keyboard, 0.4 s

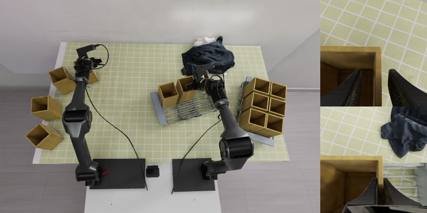R 217 816 441, -16 84 53, 96 0 29, 6. L -372 859 576, -24 79 57, 93 1 37, 29. Camera 982, 4 94 35, 100 -4 0

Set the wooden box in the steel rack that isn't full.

R> f10 x6
